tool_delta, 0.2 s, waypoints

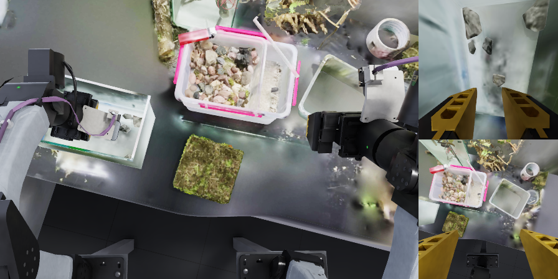R 260 550 141, -2 87 49, 100 0 3, 93. L -219 804 201, 20 97 11, -23 16 -96, 35. Camera 863, 6 98 20, 100 -6 0

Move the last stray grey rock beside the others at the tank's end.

L494507502496493500501
